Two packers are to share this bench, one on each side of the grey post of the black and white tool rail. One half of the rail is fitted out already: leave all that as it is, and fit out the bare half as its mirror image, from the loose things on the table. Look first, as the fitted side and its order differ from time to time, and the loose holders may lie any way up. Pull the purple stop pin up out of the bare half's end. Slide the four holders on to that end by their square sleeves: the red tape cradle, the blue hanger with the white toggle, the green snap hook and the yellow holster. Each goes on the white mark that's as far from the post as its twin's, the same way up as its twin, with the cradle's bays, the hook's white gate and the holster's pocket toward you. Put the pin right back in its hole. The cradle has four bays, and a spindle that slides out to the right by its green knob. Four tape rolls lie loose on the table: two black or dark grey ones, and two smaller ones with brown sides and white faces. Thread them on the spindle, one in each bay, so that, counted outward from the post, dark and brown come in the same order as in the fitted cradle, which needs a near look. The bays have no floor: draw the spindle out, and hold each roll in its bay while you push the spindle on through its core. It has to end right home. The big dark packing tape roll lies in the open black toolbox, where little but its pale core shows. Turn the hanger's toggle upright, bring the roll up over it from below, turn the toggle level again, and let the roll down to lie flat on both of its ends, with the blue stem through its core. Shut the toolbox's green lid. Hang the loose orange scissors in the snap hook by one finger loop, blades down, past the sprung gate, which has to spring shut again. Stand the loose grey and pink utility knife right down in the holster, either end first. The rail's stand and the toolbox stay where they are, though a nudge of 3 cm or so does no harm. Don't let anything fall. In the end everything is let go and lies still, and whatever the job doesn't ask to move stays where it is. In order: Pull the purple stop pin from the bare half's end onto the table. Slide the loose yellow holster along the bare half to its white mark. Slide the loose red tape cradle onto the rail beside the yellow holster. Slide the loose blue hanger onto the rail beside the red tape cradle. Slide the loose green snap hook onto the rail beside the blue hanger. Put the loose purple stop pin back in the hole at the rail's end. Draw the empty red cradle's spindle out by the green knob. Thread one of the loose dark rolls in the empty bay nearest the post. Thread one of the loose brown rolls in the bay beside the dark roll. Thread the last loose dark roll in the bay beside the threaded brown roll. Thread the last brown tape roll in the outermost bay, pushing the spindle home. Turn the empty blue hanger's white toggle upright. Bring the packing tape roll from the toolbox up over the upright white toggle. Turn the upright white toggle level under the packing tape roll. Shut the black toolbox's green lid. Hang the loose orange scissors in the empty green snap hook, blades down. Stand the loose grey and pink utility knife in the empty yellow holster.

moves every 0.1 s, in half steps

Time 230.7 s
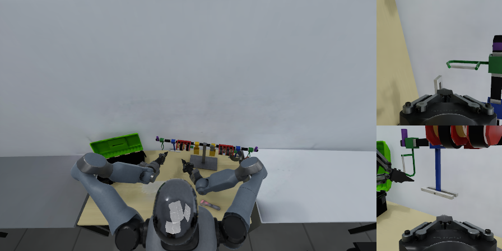C548 R475776415449526582585501552000e586702354 L450765428532544584515410541000e377661339

L514518539
L515522549
L512522549503500499500
L506528529
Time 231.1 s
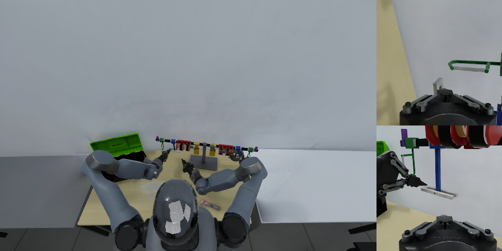C548 R475776415449526582585501552000e586702354 L454769435533544584515410541000e381664345

L498534511
L503538499
L508538498
L516536496
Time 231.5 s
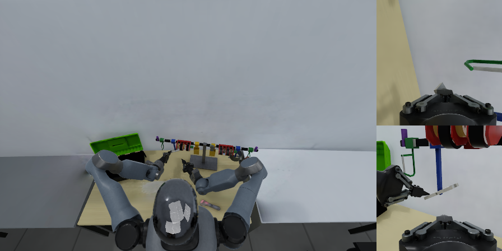C548 R475776415449526582585501552000e586702354 L455776437533543584514410540000e384671349

L521532496
L527526493
L532520493
L524510495
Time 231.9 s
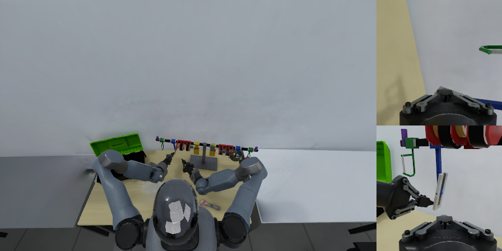C548 R475776415449526582585501552000e586702354 L461781436532543584514410541000e388675353

L514504497e519498511
L508500498e517494510
L511498497
L490496501
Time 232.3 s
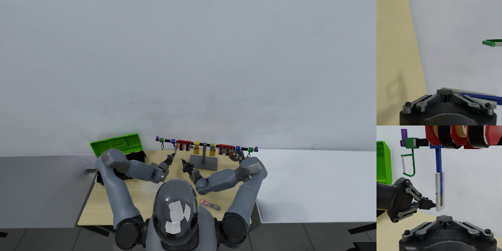C548 R475776415449526582585501552000e586702354 L462782435532543584514410541000e390675354

L472496504
L467492492
L479486481
L492488481
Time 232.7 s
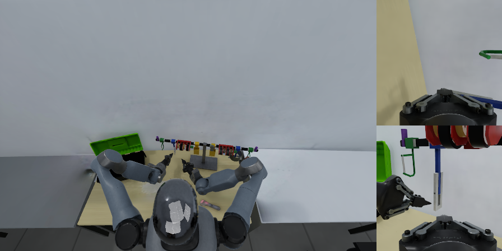C548 R475776415449526582585501552000e586702354 L458780433532543584514410541000e387673352

L493490484
L491488483
L493490484
L497490486e502486497
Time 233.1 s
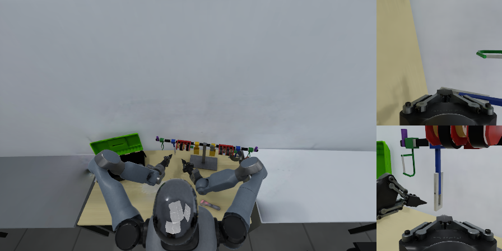C548 R475776415449526582585501552000e586702354 L457779430532543584514410541000e385672350

L494490490e504486498
L497492489
L496494488
L496492488
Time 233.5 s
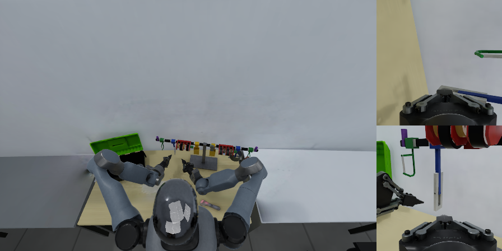C548 R475776415449526582585501552000e586702354 L456778428532543584514410541000e385670350

L495494492
L497496498
L497496501
L499496502
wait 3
L470496503488494493520
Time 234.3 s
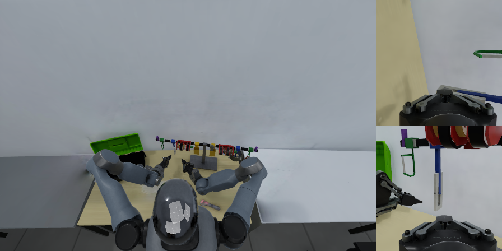C548 R475776415449526582585501552000e586702354 L455778427532545583513411543002e383669348

L441496505477488484520
L429488509476486478516
L431492506476486478500
L430490507477486479500
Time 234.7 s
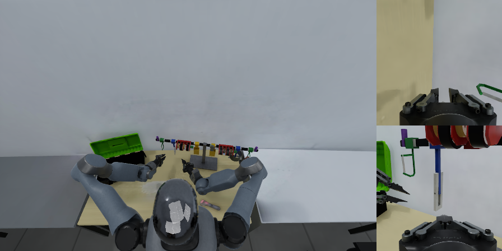C548 R475776415449526582585501552000e586702354 L441778427533556576495420560020e374663337

L431492506477488477500
L428494504477486477500
L426496503477486477500
L428498499477488477500
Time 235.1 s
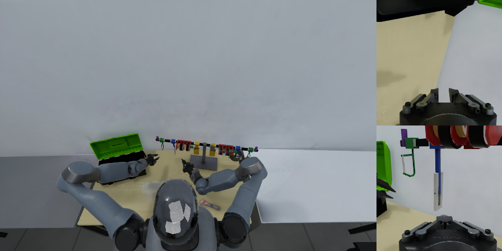C548 R475776415449526582585501552000e586702354 L428778426537564567476436573020e365662326

L424500499478486478500
L425502497479488476500
L425506493479488476500
L446504500488492488500
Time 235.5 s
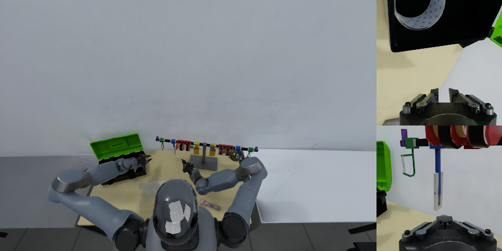C548 R475776415449526582585501552000e586702354 L414780424543567560461454580020e359665317

L450506498489494487500
L443510490483492478500
L440512495488492486500
L444516492489494487500
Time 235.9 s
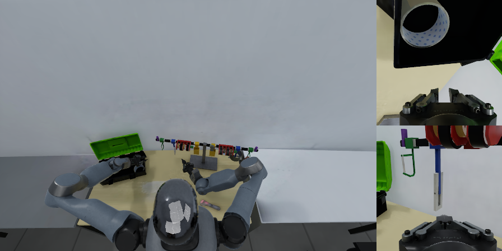C548 R475776415449526582585501552000e586702354 L405782422550567555453468582020e356668314

L439522485485494482500
L431524487486492485500
L433522491489494484500
L433526488487496483500
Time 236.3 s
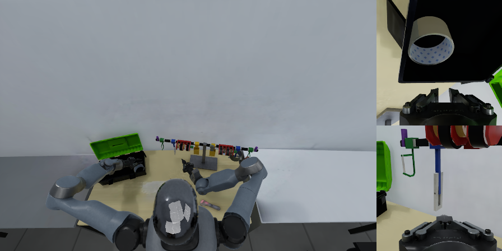C548 R475776415449526582585501552000e586702354 L396785419557566550448482583020e354673313

L427532486488496486500
L450520494493496491500
L459520494494496494500
L467516492495500492500
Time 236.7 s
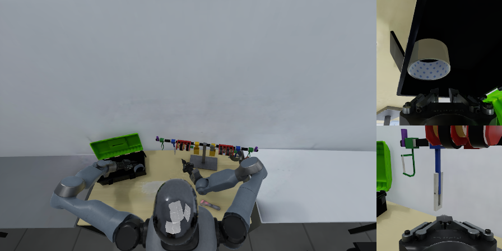C548 R475776415449526582585501552000e586702354 L385790416562563546445493583020e354679315

L463520492494500494500
L470516496496498495500
L476512497498498496500e495524497
L481510496e494524494
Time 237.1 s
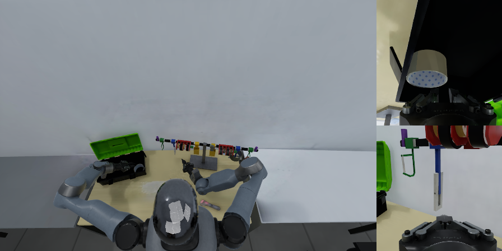C548 R475776415449526582585501552000e586702354 L380793415564562545444497583020e354683317

L481508496498500499500
L486508496497500498500
L487506499
L488506497499500497500
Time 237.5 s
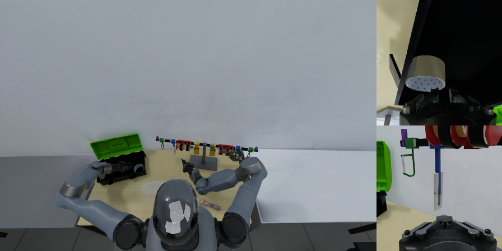C548 R475776415449526582585501552000e586702354 L377794414565562544444500583020e354685317

L489506498
L491508499e496514495
Le495510492
hold
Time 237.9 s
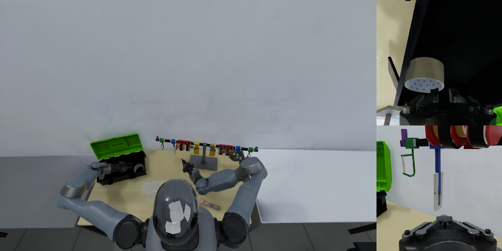C548 R475776415449526582585501552000e586702354 L376795414566561544444500583020e354688317

hold
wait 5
L517516510
L534534520498500499500
L535530519
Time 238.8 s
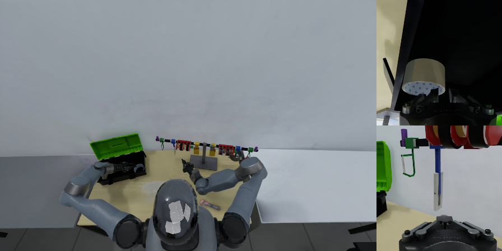C548 R475776415449526582585501552000e586702354 L380799416566561543444501583020e355689320

L521520515
L515516514
L520516514e503516507
L511510509500500500480e498512499
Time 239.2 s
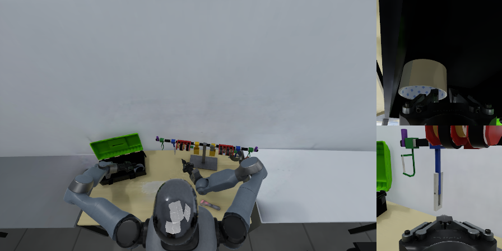C548 R475776415449526582585501552000e586702354 L384803419566562543445501583015e357692323

L501502503500498500480
L497500501500498500490
L500500500500500500492
L503500499500500500492
